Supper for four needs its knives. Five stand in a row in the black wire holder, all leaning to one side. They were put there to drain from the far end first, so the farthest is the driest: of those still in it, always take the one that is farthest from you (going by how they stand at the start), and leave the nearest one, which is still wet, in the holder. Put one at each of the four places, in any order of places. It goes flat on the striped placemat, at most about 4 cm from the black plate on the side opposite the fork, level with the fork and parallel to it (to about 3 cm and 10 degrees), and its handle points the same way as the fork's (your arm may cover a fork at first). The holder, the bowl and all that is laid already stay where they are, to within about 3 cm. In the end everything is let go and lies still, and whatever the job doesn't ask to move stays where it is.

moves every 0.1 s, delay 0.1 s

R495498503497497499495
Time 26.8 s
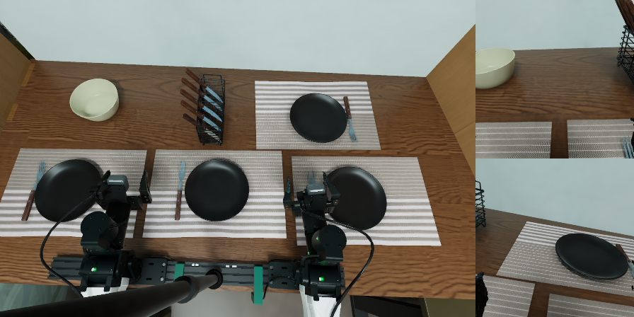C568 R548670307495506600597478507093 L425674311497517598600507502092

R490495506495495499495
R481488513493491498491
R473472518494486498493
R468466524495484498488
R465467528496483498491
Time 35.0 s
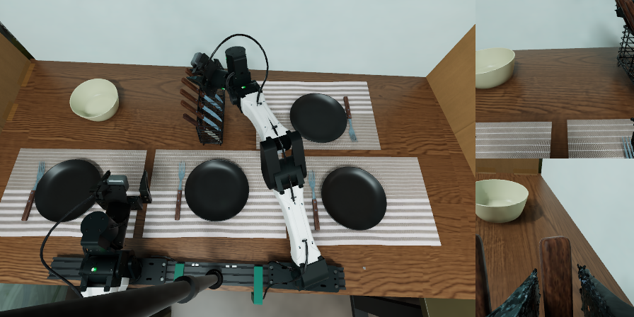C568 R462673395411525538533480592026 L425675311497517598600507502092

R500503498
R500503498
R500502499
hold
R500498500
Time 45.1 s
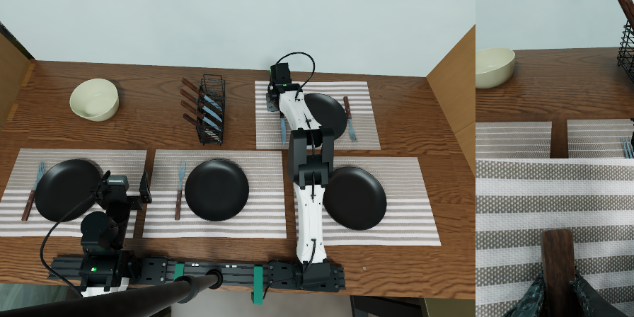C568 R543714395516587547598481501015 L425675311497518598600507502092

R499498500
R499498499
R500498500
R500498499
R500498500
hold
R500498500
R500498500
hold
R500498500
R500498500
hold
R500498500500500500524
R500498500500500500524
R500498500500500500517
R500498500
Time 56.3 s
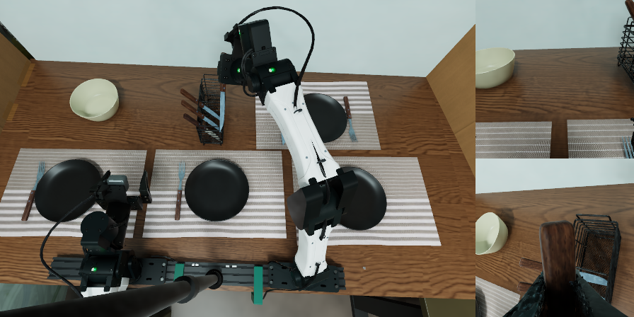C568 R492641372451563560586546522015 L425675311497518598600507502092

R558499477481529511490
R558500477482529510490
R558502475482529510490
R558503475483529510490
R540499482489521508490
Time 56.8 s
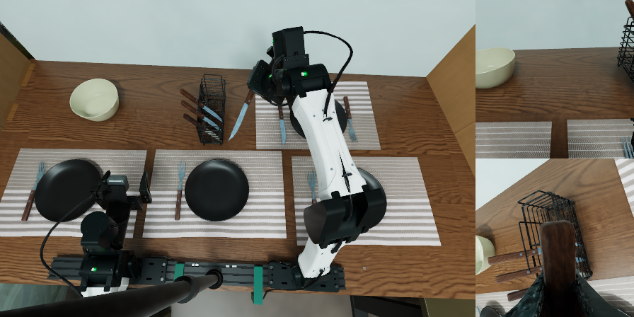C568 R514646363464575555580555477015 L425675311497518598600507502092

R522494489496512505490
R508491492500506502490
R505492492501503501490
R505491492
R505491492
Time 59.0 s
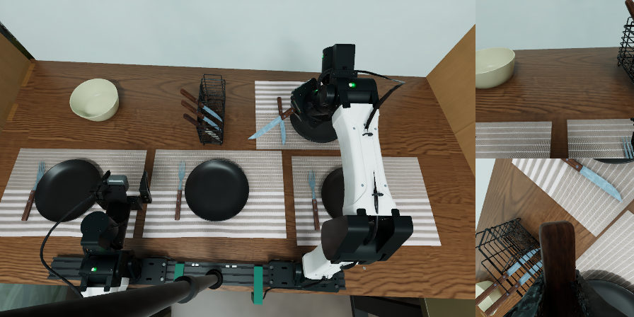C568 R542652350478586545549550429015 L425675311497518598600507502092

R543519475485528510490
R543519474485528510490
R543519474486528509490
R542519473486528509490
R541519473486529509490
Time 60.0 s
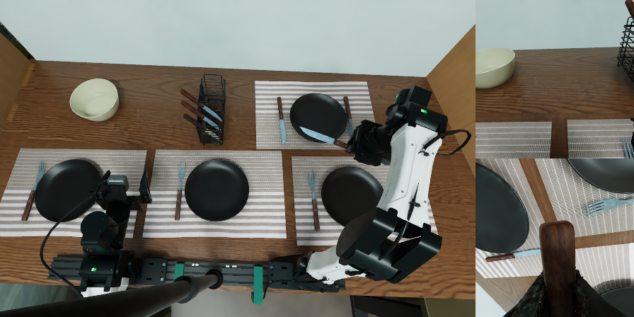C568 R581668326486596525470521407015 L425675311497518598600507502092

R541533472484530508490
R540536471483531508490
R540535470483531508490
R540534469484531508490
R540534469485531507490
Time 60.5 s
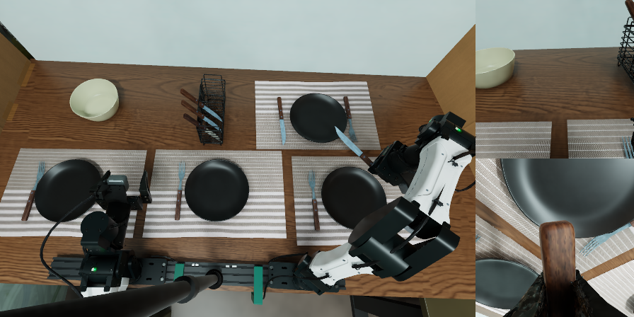C568 R600677313487598515433502426015 L425675311497518598600507502092

R540533469485531507490
R540532469485532506490
R540531470486532506490
R542528472487532504490
R540524476489530503490
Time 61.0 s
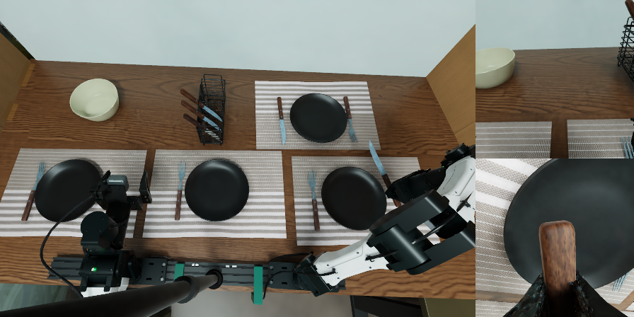C568 R616690299482598505409485462015 L425675311497518598600507502092

R536523477490527502490
R530519482491523502490
R526517485492520502490
R517512492494513501490
R509508497496507501490
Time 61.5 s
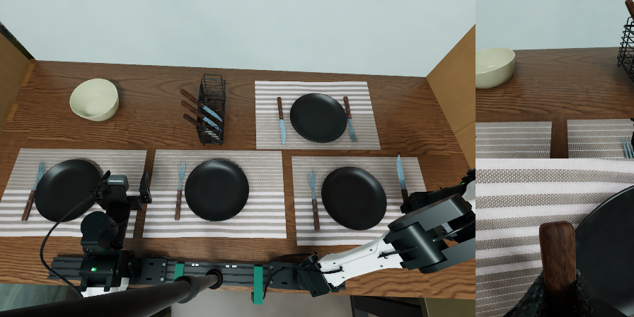C568 R628697289480598501402480494015 L425675311497518598600507502092

R505505501498503501490
R504504502
R504504502
R504504502
R503504501
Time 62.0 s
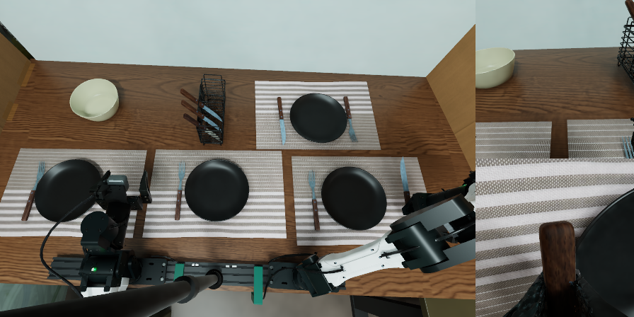C568 R629697288480598500402480499015 L425675311497518598600507502092

R501504500
R501502500
hold
hold
hold
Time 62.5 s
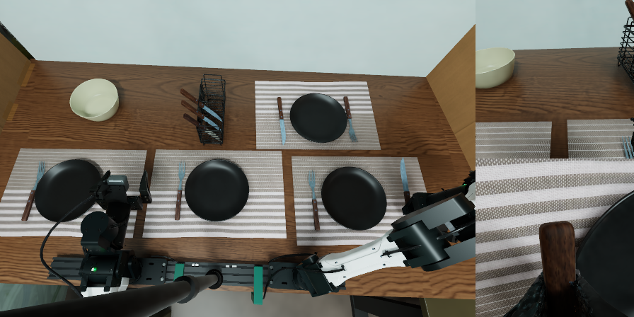C568 R629698289479598499402479499015 L425675311497518598600507502092

hold
R503505501499500501490
R506509501498499502490
R508518501497499504490
R508523500497498505490
R505525498497498506490
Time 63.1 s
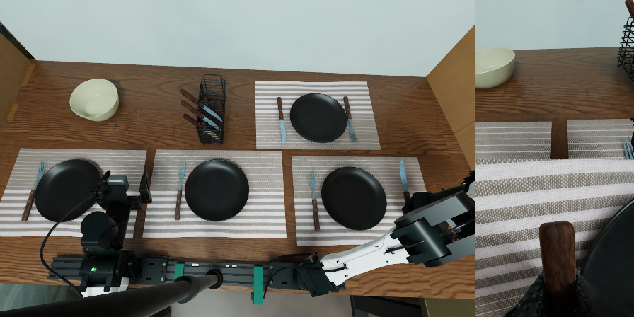C568 R631702289476597497403476500015 L425675311497518598600507502092

R502523497497498506490
R501517497498498504490
R499513498499498503490
R499510498499498503490
R499510498499499503490
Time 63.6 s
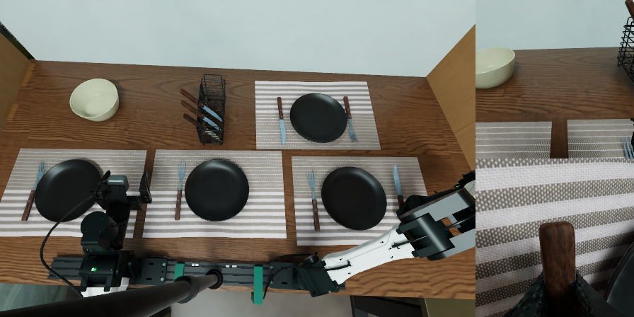C568 R632711288469595493405468500015 L425675311497518598600507502092

R498510498499499503490
R498506498
R498505498
R498506498500499502490
R497508498
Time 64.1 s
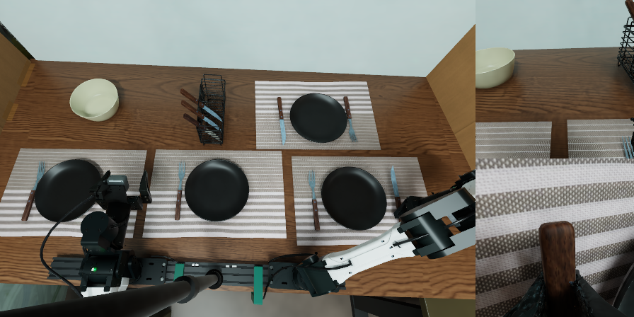C568 R631714288466594492406466501015 L425675311497518598600507502092

R497508498
R498505499
R498504499
R498504499
R498504499
R498504499
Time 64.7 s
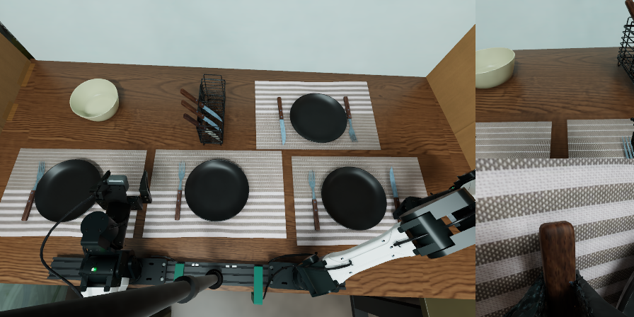C568 R631715288465593491406465501015 L425675311497518598600507502092

R497503498
R496503498
R496503498
R497502499
R498501499
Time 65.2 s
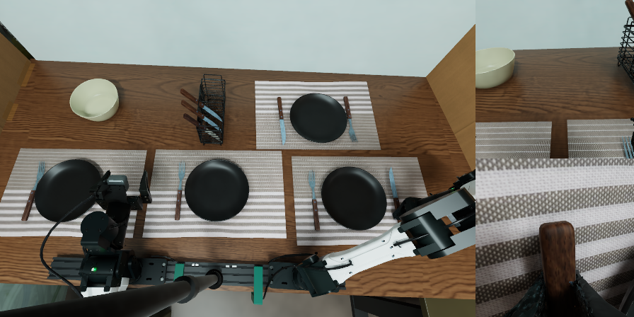C568 R631715288465593492406465500015 L425675311497518598600507502092

R498501499
R498501499
R498501499
R498501499499500501524
R498501499499500501524
R499502500499500501518
R505505499
R505505499
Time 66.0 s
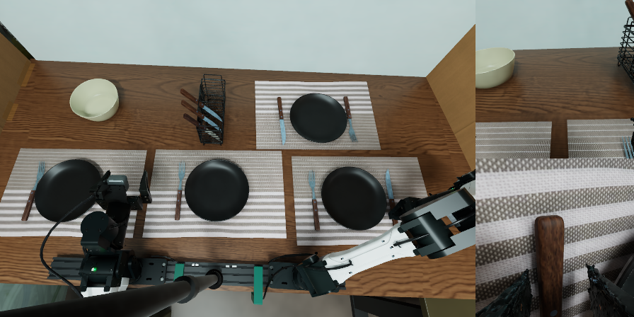C568 R629714287462592492408461500037 L425675311497518598600507502092

R505505499
R506499500499500496500 L502498504498503499495
R508494501500500495500 L505495509495505498495
R511484503502500492500 L509492518493510497488
R514474504503500489500 L514483525494515495491
R516458505505499486500 L518484533495520493486
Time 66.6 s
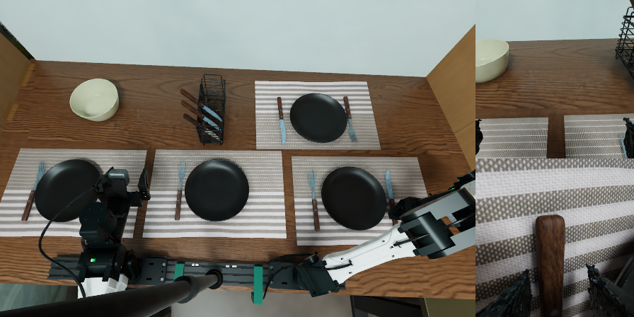C568 R629714288463593492407463500037 L425675315501525597600505498081

R515443505506499485500 L522487537495524492490
R510430502506498485500 L524491540497527492485
R505424500506497487500 L524490542499529491489
R505429500506497487540 L524491543502531490485
R507436501506497487540 L524492543504532489490
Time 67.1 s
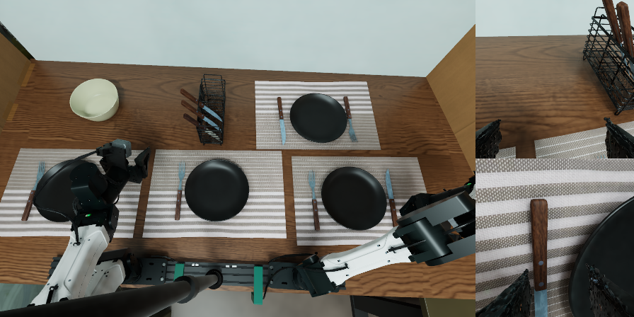C568 R630698288472596496404472497048 L430674332528532590596492473057

R508454502505498489526 L523494542505533488486
R509468502504498491509 L523496541505534488490
R508477502503499492500 L522497540506534487485
R507478502502499493500 L522497539507534486490
R507478502502500493500 L523498537506535486490
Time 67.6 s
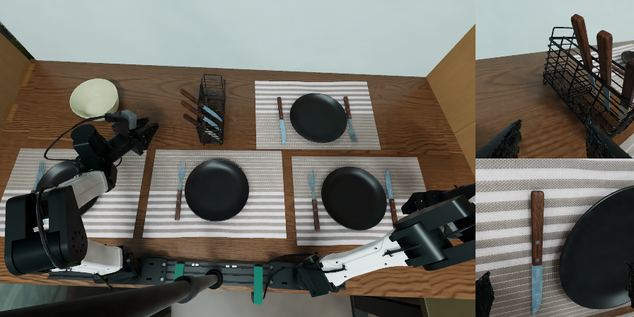C568 R630689288476597498403476494085 L436675352560522577580483442035

R507478502502500493500 L524500535504535487494
R506481502502500493500 L526499529502534489500
R503486501501500495500 L529499523501532491500
R501493501 L530498514500529493500
L526500509498525495500
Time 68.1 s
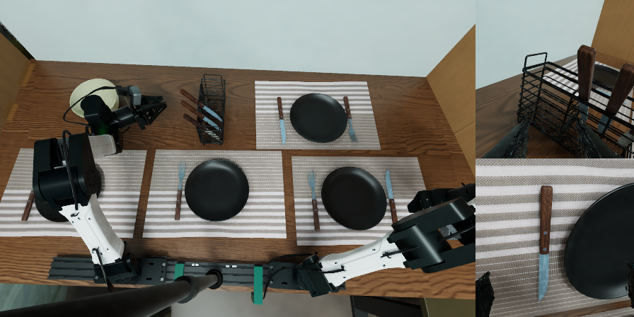C568 R632684288482598500402482493085 L443675371586504550550481415026

L517502502495517497500
L511502498495511498500
L507502496497506499500
L506503497498504499500
L505504498499504500500
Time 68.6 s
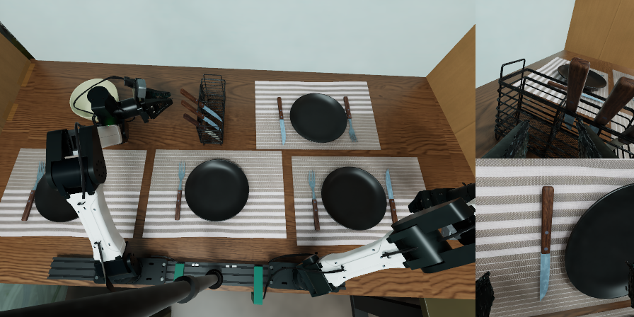C568 R632684288483598500402483494085 L448674374594501533533479408026

L505505498498503500500
L504504499
L502501500
L501501500
hold
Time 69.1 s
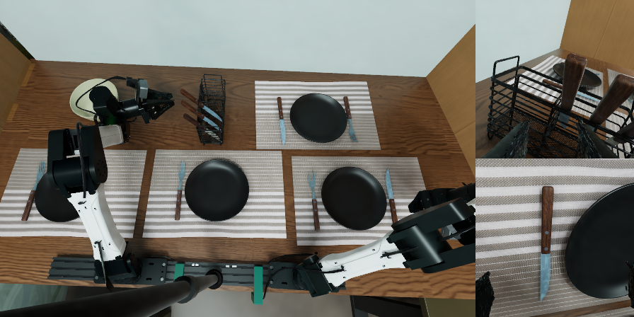C568 R632684288483598500402483494085 L449675373595501531530477407026

hold
hold
hold
hold
L504499499501502500500
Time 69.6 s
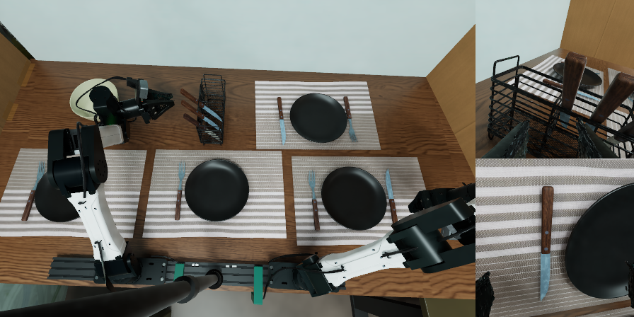C568 R632684288483598500402483494085 L449675373595501531530478407026

L507498498501503499500
L515497498502505499500
L520497498499506498500
L523497501498504498500
L522497503497502499500
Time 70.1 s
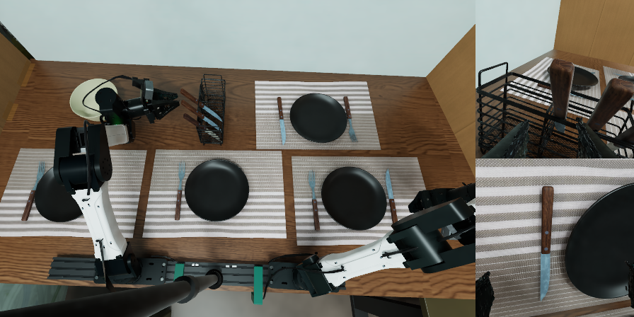C568 R632684288483598500402483494085 L455675372597499525525483405026

L516497505
L512495506
L509492507504497500500
L508492508503497500500
L507492508502497500500
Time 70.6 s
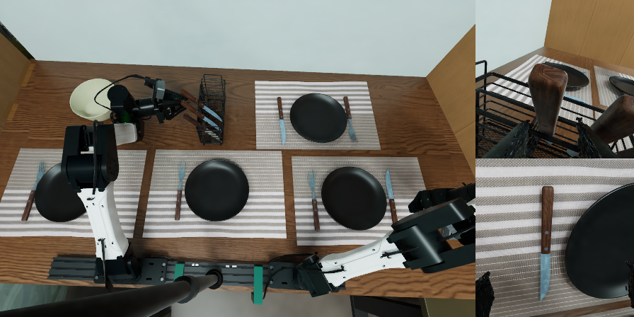C568 R632684288483598500402483494085 L462676372598500521520478404026

L507493508502497499500
L506493507503496499500
L506494507502496499500
L503496507500496499500
L500497506500496500500
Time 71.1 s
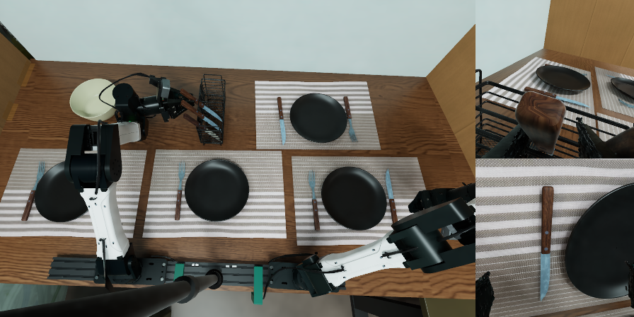C568 R632684288483598500402483494085 L466675373598500520520481404026

L498497506500497500500
L498495505501497500500
L498494505502497500500
L498494505502497499500
L498494504501497499500
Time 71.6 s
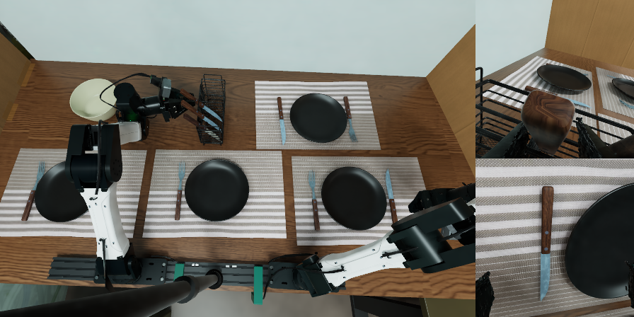C568 R632684288483598500402483494085 L466675373598500521521480404026

L499496503
L499498502
hold
hold
hold
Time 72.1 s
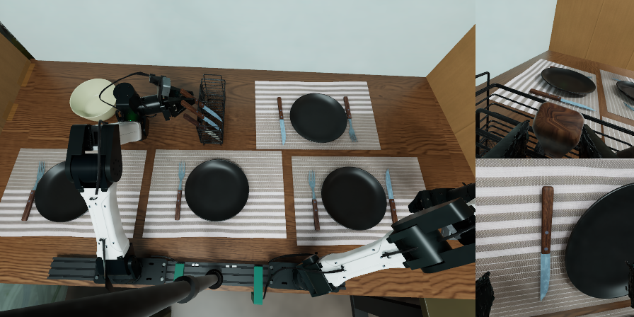C568 R632684288483598500402483494085 L466674374597499524523480405026

hold
L500499499501501500475
L500499499501500501475
L500500499500500501486
L500499499501501501486
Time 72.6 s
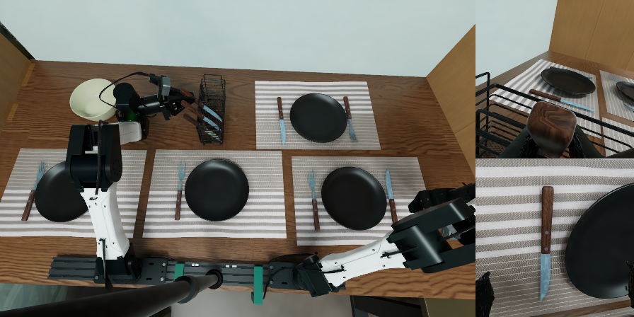C568 R632684288483598500402483494085 L466674375597499524523479405015

L500500499501501500486
L497492499
L495485498
L494477498501500501490
L493467498
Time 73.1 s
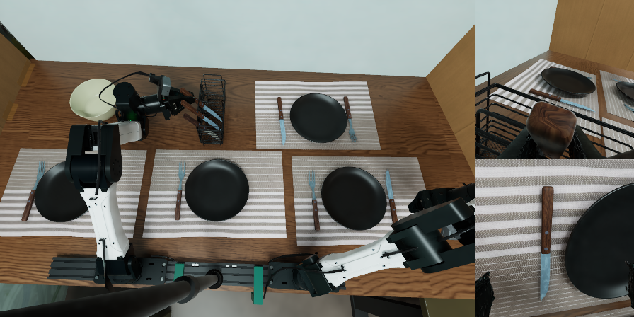C568 R632684288483598500402483494085 L466674375597499524523479405015

L493461497505500503490
L492460497507500504490
L493460497510500505490
L494460497512500506490
L496459496513500508490
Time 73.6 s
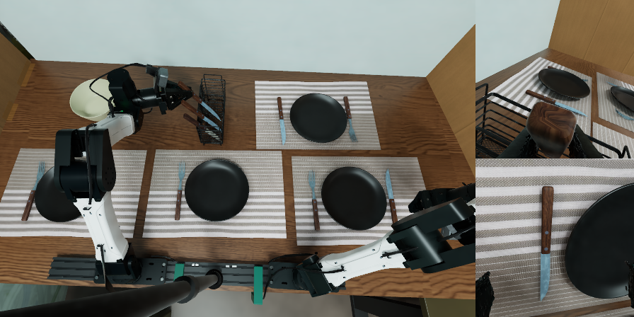C568 R632684288483598500402483494085 L465667374597504524524472407015

L496457496515499509490
L498453496519498511490
L500453497519498512490
L504451497519498514490
L507451496520498516490
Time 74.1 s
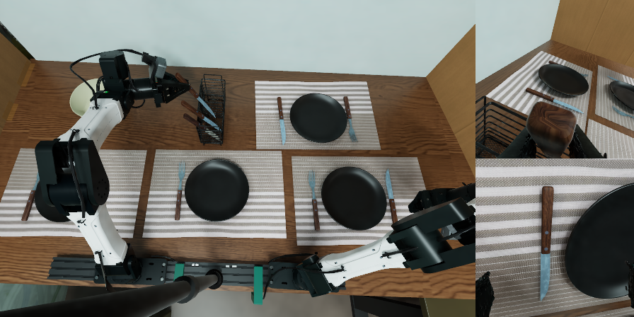C568 R632684288483598500402483494085 L465655372595516525529475408015

L512448494520498520490
L518446493520498523490
L523450491527500524490
L524457490531501525490
L529472484532503525490
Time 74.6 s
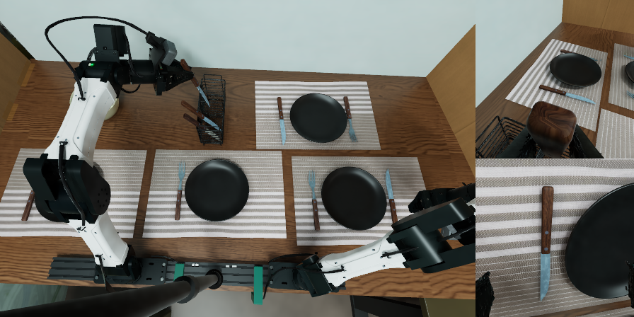C568 R632684288483598500402483494085 L471638369589535531533499406015

L533481480532504525490
L536490474531506525490
L537499471528507525490
L537509471526508525490
L536515471525508526490
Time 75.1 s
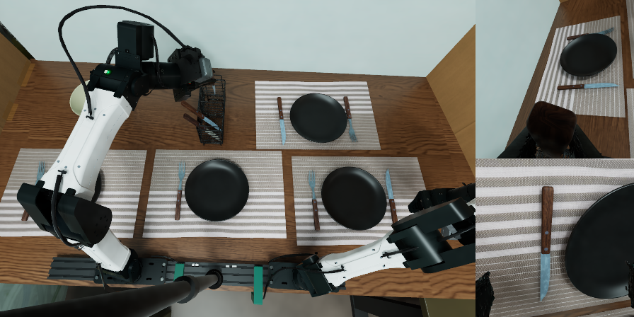C568 R632684288483598500402483494085 L488632357580546538517543411015

L534521470524509526490
L533523468524510526490
L529528468522511526490
L527533467521511526490
L523539468519511527490
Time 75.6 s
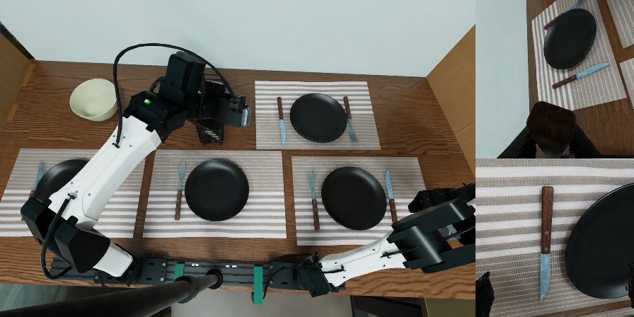C568 R632684288483598500402483494085 L505641342570559539483567428015

L520543467518511527490
L515545468517511527490
L512546468517511527490
L510547468517512527490
L508548468517512526490
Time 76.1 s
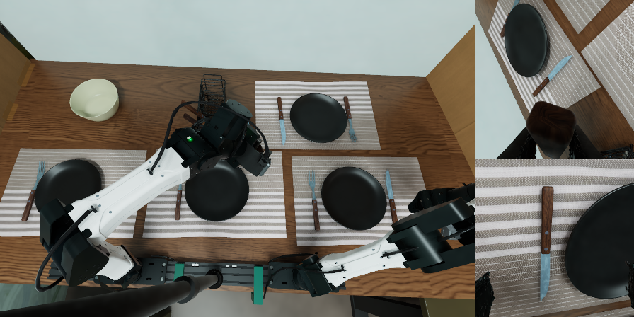C568 R632684288483598500402483494085 L515661325555573540446568450015

L505550468516512526490
L503553468515512526490
L502555469515513527490
L501559469515513527490
L499559472514513526490
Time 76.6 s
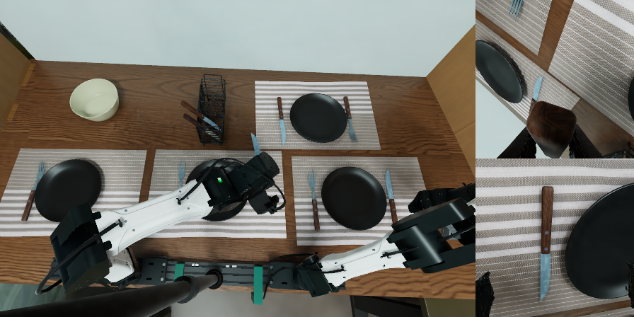C568 R632684288483598499402483494085 L520678309542579545419555478015

L496555474513512525490
L495544480511509521490
L494538484510508517490
L494526492507504511490
L492518497504501508490
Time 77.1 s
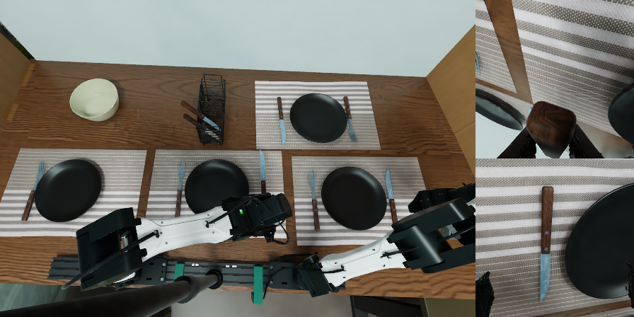C568 R632684288483598499402483494085 L521695298530581551406535500015

L493512500502499505490
L494511499501499504490
L495511499501499503490
L495512498500500503490
L496511498
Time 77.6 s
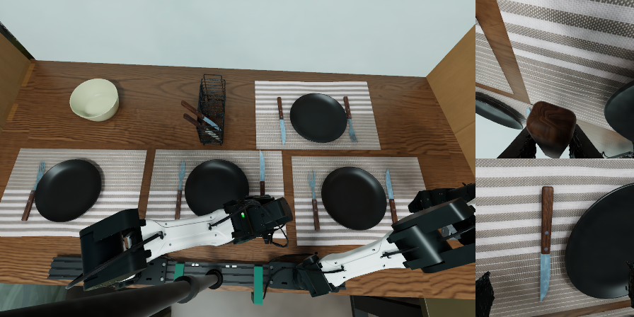C568 R632684288483598499402483494085 L520696298528580553405532502015

L497507499
L499502499
L500500500
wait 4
L501507500500500502490
L503513500499500503490
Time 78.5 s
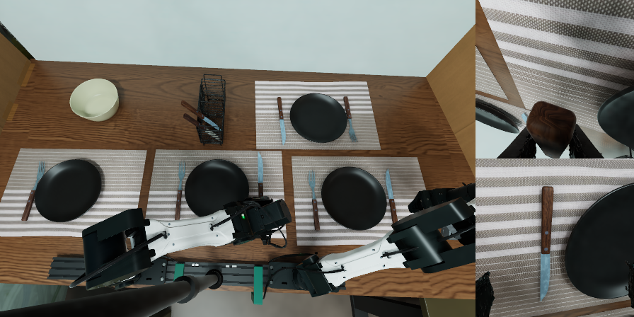C568 R632684288483598499402483494085 L520698298526581553405530502015

L503521499498500506490
L504521499498500506490
L506514501499500504490
L506507502499499502490
L506504502500499501490
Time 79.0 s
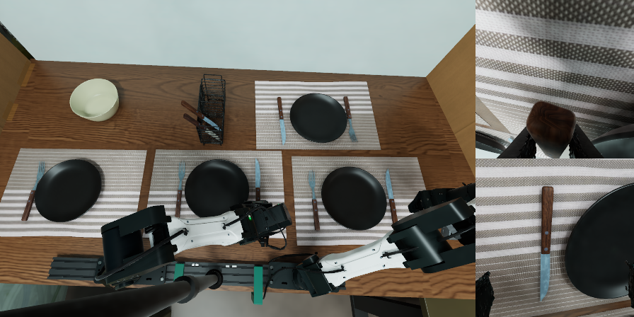C568 R632684288483598499402483494085 L518709297518584551402520502015

L505504502500499501490
L504503501
L505500501500499500490
L505500501
L505502501499499500490
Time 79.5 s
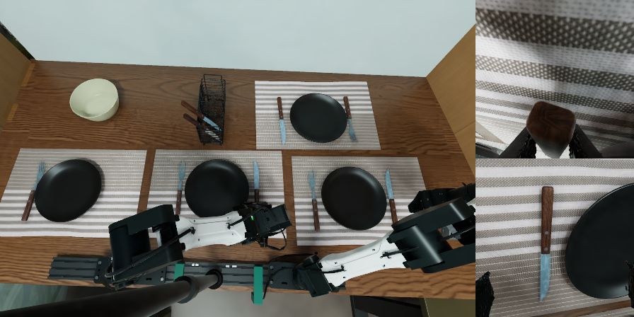C568 R632684288483598499402483494085 L517712296515585550401517501015

L504503501499499501490
L505502501
L506498502
L507496502
L506496502
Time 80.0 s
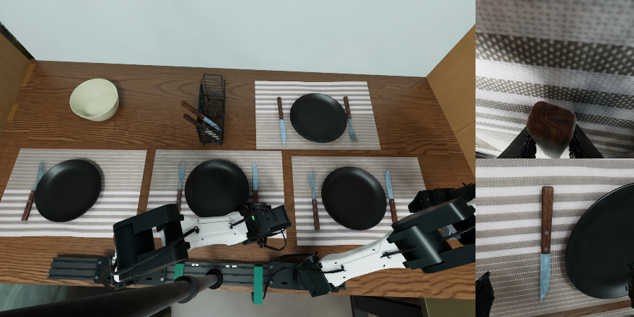C568 R632684288483598499402483494085 L517714296514586550401515501015

L506496502
L506496502
L505496502
L504497501
hold
hold
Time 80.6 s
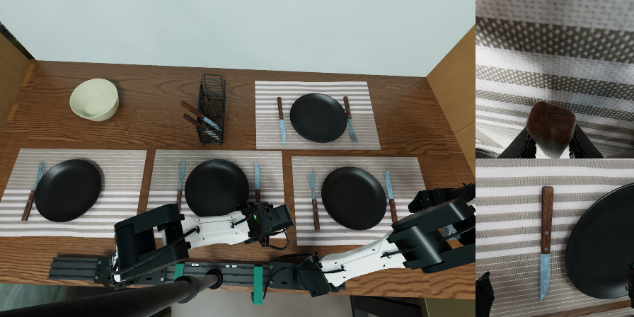C568 R632684288483598499402483494085 L518713297514585550401516501015

hold
hold
L500500500500500500524
L500500500500500500524
L500500500500500500518
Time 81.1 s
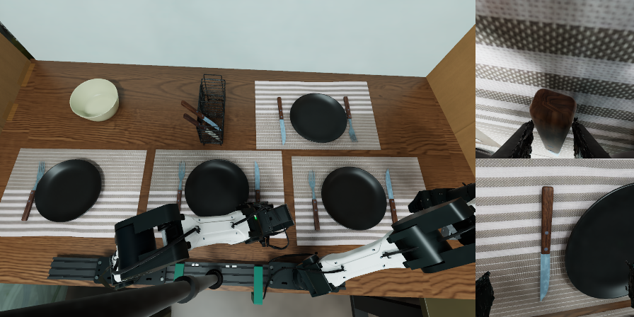C568 R632684288483598499402483494085 L518713297514585550401516500029

hold
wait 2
L502492500501500498500
L504484501501500495500
L507471503502499491500
L509458504502498488500
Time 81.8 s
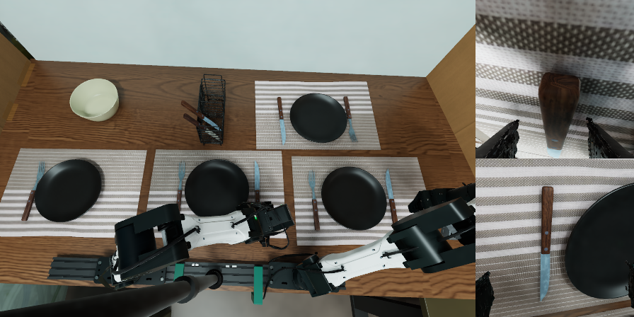C568 R632684288483598499402483494085 L519713297514585550401516500038

L507453505497491484500
L505456506492484482500
L500465507485475480500
L494471510480469479500
L490472512477464478500
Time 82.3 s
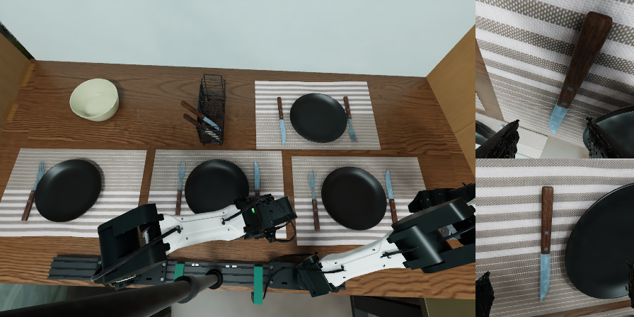C568 R632684288483598499402483494085 L519702298517587546405527482038

L490471512476462478500
L489469512476460478500
L487469511477460478500
L485469511477459479495
L484468511477459480495
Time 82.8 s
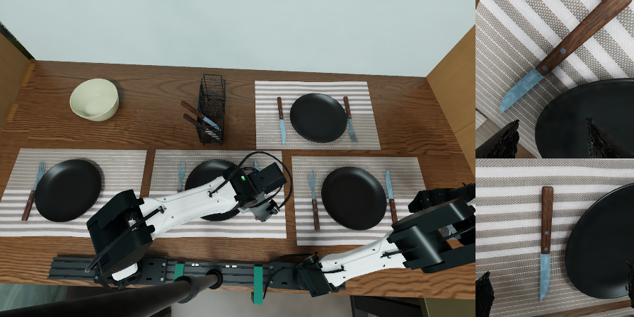C568 R632684288483598499402483494085 L511696304513596526433528432037

L483468512477459480494
L482467512477459481500
L481467512477460481495
L482467512477460482500
L481467512477460482500
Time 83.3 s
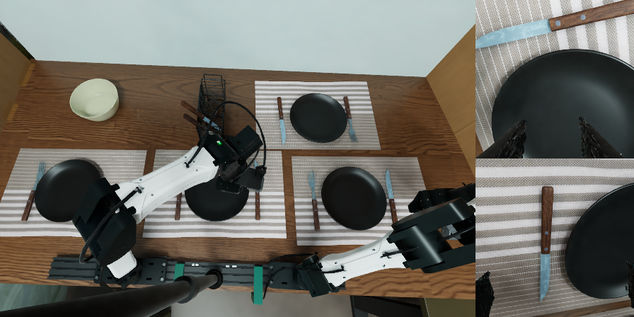C568 R632684288483598499402483494085 L500689311518598505483508402029

L481466513477460482500
L480467513477460483500
L481467513478460483500
L481468514477461484500
L479469514477461484500
